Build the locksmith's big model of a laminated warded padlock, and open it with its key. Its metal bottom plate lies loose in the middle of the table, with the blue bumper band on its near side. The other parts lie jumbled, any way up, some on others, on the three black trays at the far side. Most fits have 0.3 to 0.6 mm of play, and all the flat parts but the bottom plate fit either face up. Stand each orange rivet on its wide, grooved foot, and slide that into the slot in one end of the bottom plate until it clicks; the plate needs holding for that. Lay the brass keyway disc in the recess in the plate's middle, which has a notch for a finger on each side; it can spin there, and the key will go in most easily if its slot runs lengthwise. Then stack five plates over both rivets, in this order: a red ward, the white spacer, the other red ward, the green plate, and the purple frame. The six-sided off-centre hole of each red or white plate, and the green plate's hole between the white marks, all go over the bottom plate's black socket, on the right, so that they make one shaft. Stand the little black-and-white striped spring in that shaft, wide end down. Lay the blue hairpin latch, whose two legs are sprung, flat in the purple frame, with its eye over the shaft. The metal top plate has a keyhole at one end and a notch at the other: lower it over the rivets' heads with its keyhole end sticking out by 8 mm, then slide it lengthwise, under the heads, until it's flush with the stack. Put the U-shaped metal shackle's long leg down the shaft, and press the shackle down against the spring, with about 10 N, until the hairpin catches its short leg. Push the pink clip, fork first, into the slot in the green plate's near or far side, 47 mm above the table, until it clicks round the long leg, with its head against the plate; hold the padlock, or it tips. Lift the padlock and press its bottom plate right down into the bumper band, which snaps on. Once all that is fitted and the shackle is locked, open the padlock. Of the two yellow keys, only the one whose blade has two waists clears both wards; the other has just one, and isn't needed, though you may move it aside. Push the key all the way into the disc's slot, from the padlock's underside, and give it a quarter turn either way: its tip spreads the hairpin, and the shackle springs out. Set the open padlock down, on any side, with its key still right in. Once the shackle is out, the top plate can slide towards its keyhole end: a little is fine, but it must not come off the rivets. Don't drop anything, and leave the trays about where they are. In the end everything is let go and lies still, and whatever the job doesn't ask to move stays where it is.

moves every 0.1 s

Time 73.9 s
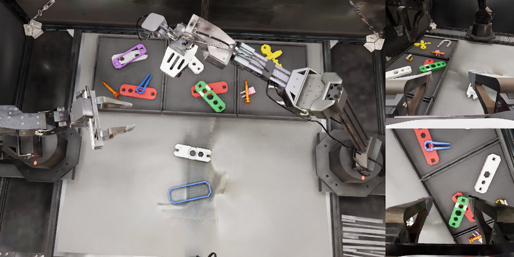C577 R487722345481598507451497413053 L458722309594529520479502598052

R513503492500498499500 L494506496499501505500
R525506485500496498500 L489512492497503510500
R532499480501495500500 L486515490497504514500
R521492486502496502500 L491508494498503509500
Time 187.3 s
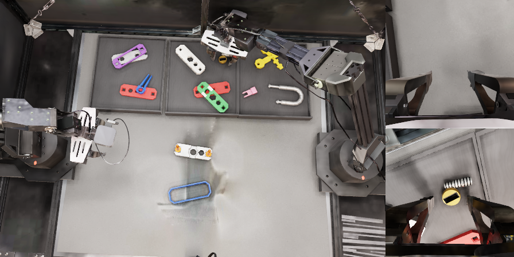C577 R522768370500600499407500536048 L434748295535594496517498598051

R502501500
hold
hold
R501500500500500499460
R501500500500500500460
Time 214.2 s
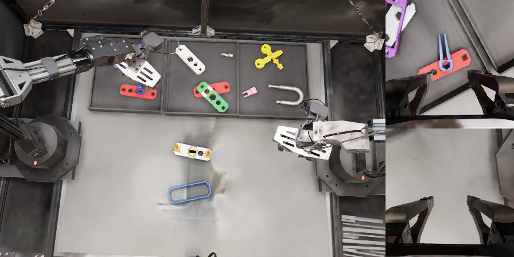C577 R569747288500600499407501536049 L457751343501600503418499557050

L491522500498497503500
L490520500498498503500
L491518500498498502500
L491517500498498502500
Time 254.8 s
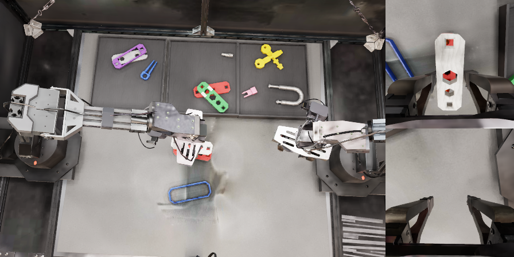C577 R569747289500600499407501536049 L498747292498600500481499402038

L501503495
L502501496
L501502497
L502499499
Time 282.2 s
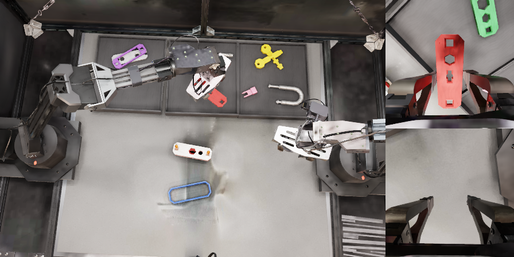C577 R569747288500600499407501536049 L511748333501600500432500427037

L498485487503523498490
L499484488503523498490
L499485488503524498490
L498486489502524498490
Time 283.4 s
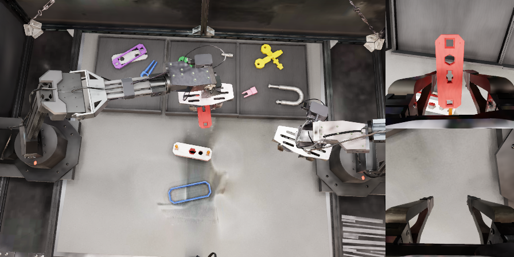C577 R569747288500600499407501536049 L506748320498600500400498492037

L500487496502512497490
L502487498502507497490
L503487500502503497490
L503487502502502497490
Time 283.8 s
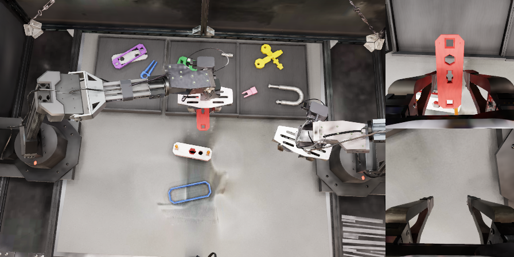C577 R569747288500600499407501536049 L505747319498600500400498500037

L503487504502501497490
L503486503502501497490
L503487503502501497490
L503489503502501497490
L502494502
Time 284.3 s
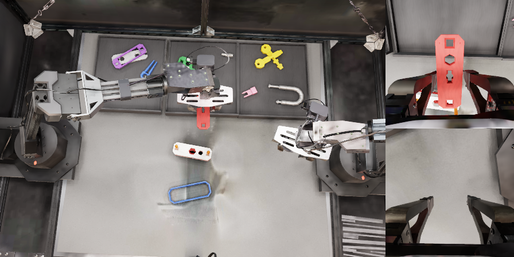C577 R569747288500600499407501536049 L506745320500600501400500500037

L502494501
L501498501
hold
hold
L499498495500508500490
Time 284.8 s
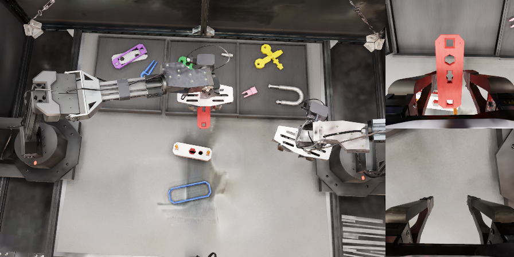C577 R569747288500600499407501536049 L506744320501600502400501502037

L498500489500517501490
L496501486500521501490
L494503484500522502490
L494504484500522502490
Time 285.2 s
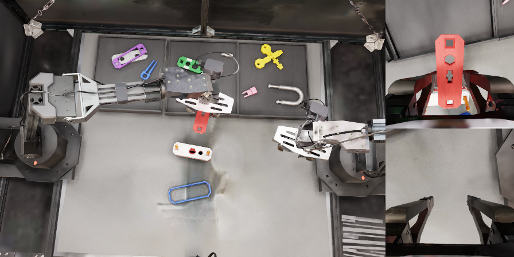C577 R569747288500600499407501536049 L505743315502600502404501528037

L493504485500522502490
L493504485500522501490
L493504485500522502490
L493504486500522502490
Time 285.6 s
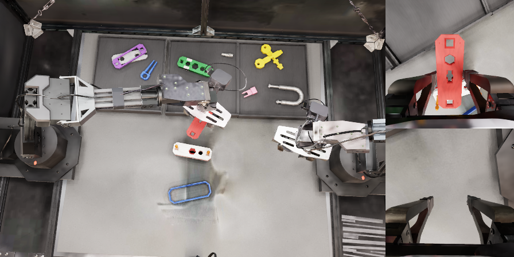C577 R569747288500600499407501536049 L503743311502600502416500555037

L494504485500523502490
L494503485500523501490
L494504485500522501490
L493504486500522501490
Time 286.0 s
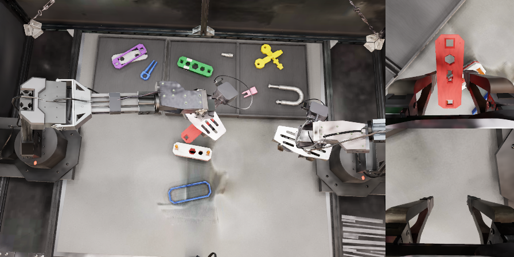C577 R569747288500600499407501536049 L502743306502600502436500577037

L493505485500522502490
L494504485500522501490
L494504485500522501490
L494504486500522501490
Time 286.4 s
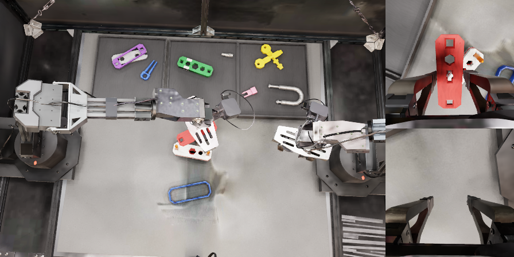C577 R569747288500600499407501536049 L500743302503600502458499591037

L494504486500522501490
L494505485500522502490
L494506485500522502490
L494506485500521502490
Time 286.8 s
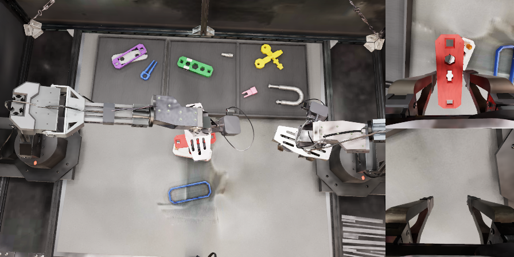C577 R569747288500600499407501536049 L499743297503600502490498599037

L494507487500520501490
L495506491500514501490
L496508494500509501490
L496510496499507502490
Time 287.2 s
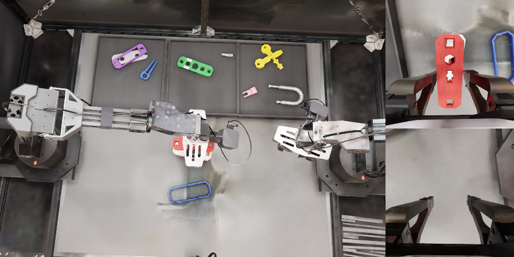C577 R569747288500600499407501536049 L498744294503600502508498600037

L496511495499508502490
L495513495499508503490
L495514495500507503490
L496513495500504502490
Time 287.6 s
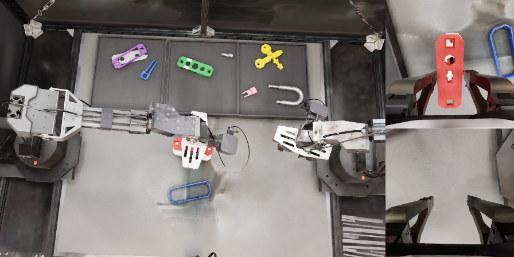C577 R569747288500600499407501536049 L498745293503600502517497599037

L497511496
L497510498
L497509499
L497508499
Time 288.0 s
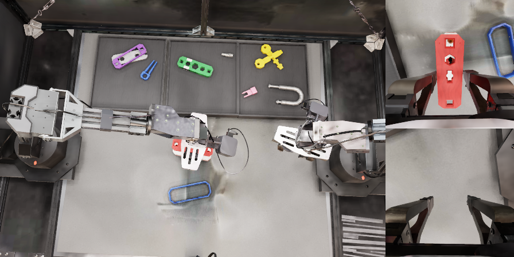C577 R569747288500600499407501536049 L497746293503600502518497598037

L497508499
L498507499
L499505500
L500502501
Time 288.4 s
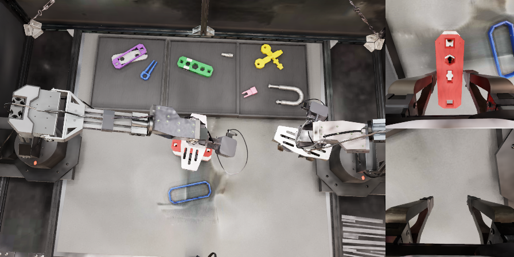C577 R569747288500600499407501536049 L497748292501600502518498598037

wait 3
L500502501
L500505501
L500505501
L500505500
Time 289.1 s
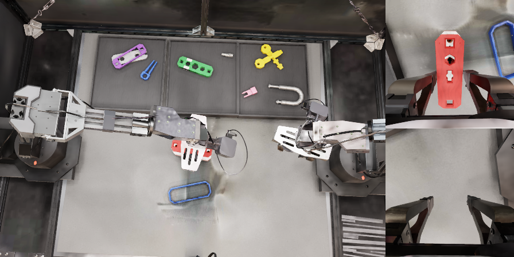C577 R569747288501600499407501536049 L497749292501600502518498598037

L500504500
L500504500
L500505502
L500506500
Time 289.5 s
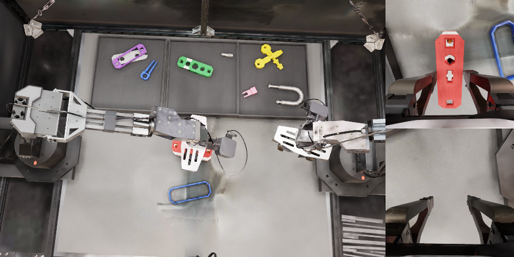C577 R569747288501600499407501536049 L497750292501600502518498598037

L500506501
L500506500
L500506501
L500507501
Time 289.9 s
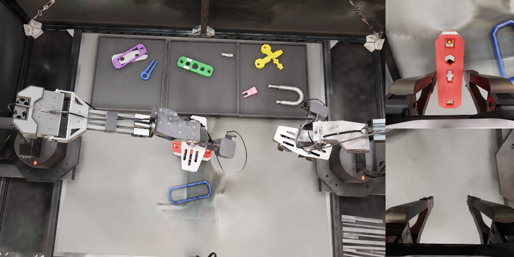C577 R569747288501600499407501536049 L497752292501600502518498598037

L500508501
L500509500
L501509500
L500508501
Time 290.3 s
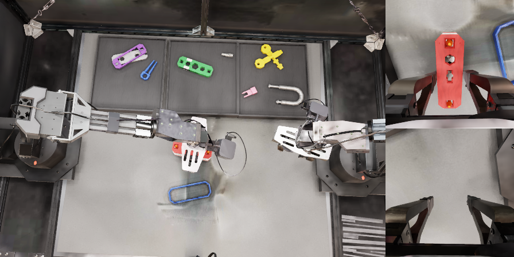C577 R569747288501600499407501536049 L497755292501600502518498598037

L500508501
L501507501
L500508500
L499509500
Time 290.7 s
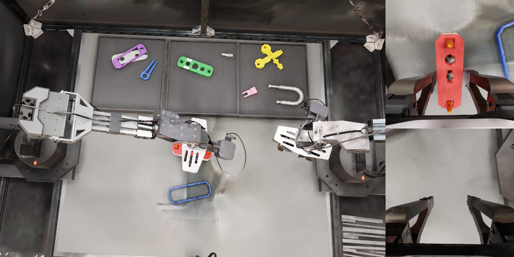C577 R569747288501600499407501536049 L497758292501600502518498598037

L499508500
L500508500
L500508501
L499508501
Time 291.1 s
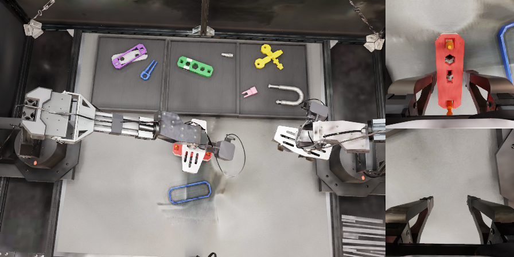C577 R569747288501600499407501536049 L497760292501600502518498598037

L499506501
L500504501
L500503501
hold
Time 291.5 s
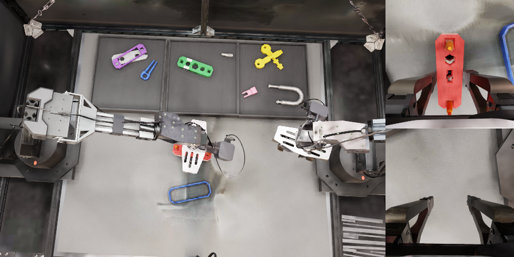C577 R569747288501600499407501536049 L497762292501600502519498598037

hold
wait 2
L500500501500500500514
L499502501500500500513
L500500500500500500511
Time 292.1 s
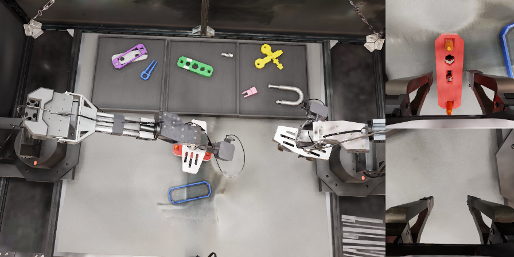C577 R569747288501600499407501536049 L497762292501600502519498598048

hold
hold
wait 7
L500493501
L500488501
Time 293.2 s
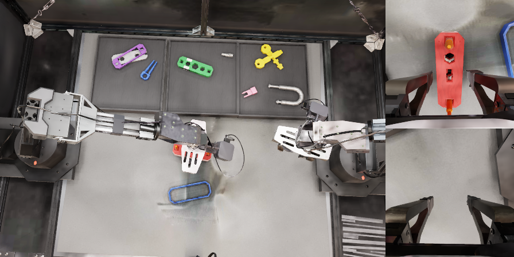C577 R569747288501600499407501536049 L496762292500600502518498598049

L502476500
L504466500
L505467515500501497500
L504474529500502497500
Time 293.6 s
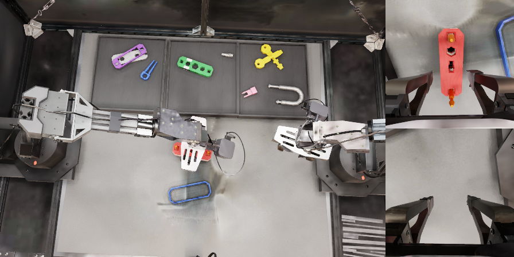C577 R569747288501600499407501536049 L496756295498600502520498598049

L504481537500501497500
L504485540500502497500
L504488540500503497500
L504490540500502497500
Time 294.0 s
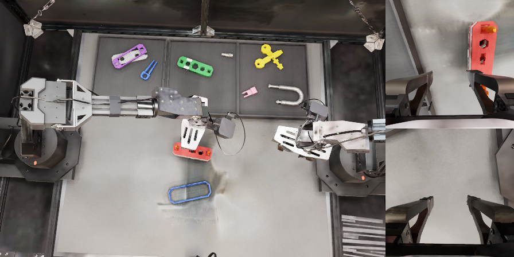C577 R569747288501600499407501536049 L497753309499600502523499597049

L503491529
L503493529500501498500
L503496532500503499500
L503498538500503499500
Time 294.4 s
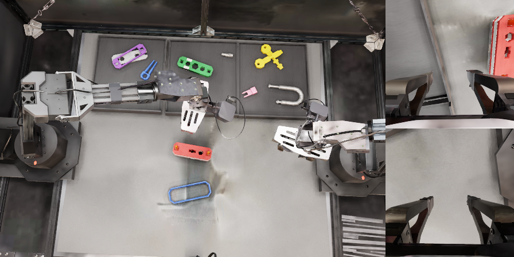C577 R569747288501600499407501536049 L497752320500600502526498597049

L502498530
L502497530500501499500
L503498532500503499500
L503498537500503499500
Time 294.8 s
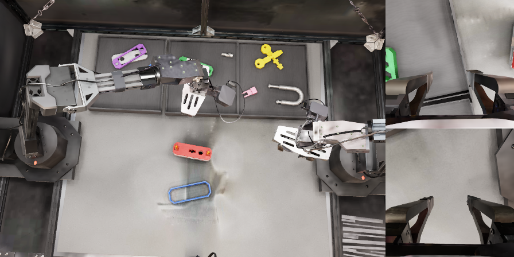C577 R569747288501600499407501536049 L498752332500600501529499596049

L502497530
L502496530500501499500
L503496532500503499500
L503496538
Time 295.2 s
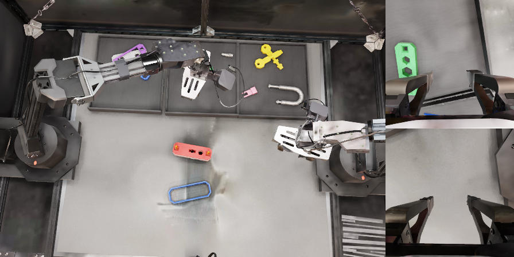C577 R569747288501600499407501536049 L498752344500600501531499595049

L502496530
L502496530500501499500
L504497532500503499500
L504497535500503499500
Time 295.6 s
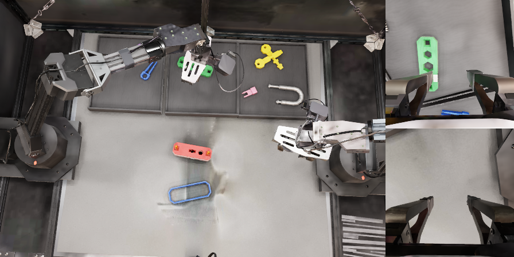C577 R569747288501600499407501536049 L498752356499600501533499594049

L501497530
L503504518
L504510509500501498500
L505512505
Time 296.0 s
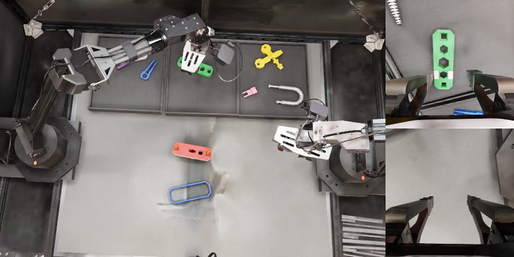C577 R569747288501600499407501536049 L498755363499600501534499594049

L505510503
L503508503
L502508503500501499500
L501508501
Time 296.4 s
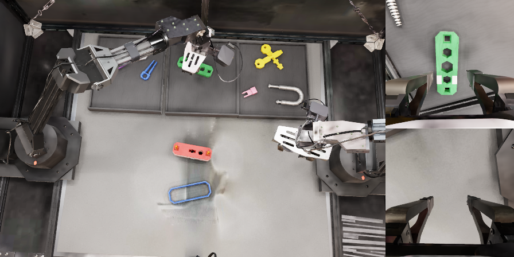C577 R569747288501600499407501536049 L499759364500600501535499594049

L502506501
L501506501
L501506501
L501503500
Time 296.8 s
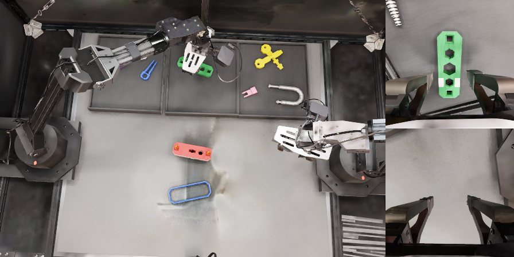C577 R569747288501600499407501536049 L499762365500600501535499594049

L502500499
L501499498
L502498498
L501498498
L501498498
L502498498
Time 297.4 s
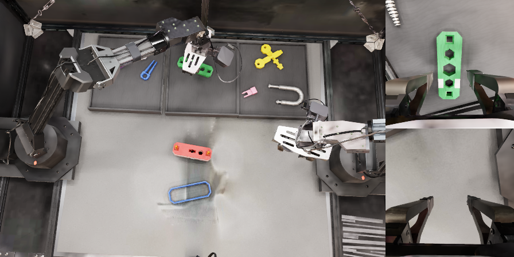C577 R569747288501600499407501536049 L499762365501600501535499594049

L501497499
L501498498
L501498498
L501498499
L501498499
L501497501
L500497501
L501497500
L501498501
L501497501
hold
L501498500
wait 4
L501498501
hold
hold
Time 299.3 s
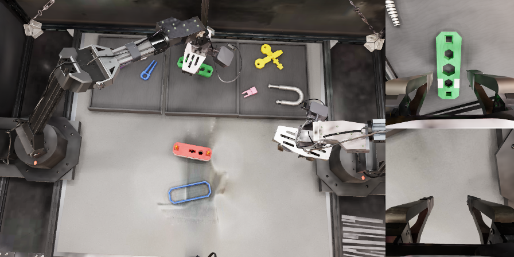C577 R569747288501600499407501536049 L499762365501600501535499594049

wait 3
L500506500
L500510500
L499513498
L497517498
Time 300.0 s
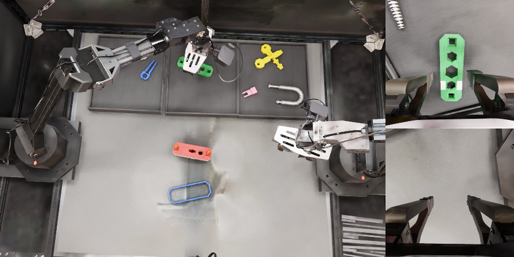C577 R569747288501600499407501536049 L500762366503600502535497594049

L496518497
L495521496498501503500
L494519496498501503500
L494520496498500503500
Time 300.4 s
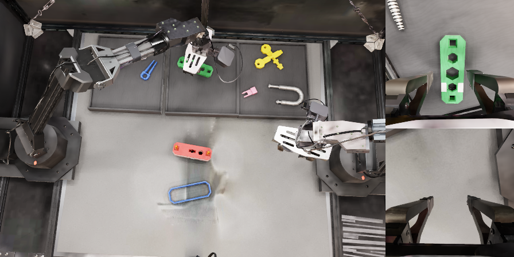C577 R569747288501600499407501536049 L501763366504600503536496593049

L494521496498500503500
L494520496498500503500
L494520496498500504500
L495519495498500504500
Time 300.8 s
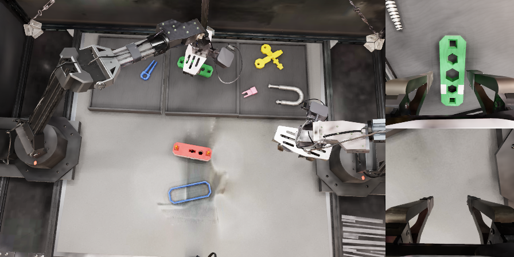C577 R569747288501600499407501536049 L501765366504600503536496593049

L495516496498500503500
L495515497498500503500
L495515496498500503500
L496515496498500503500
L495515496498500503500
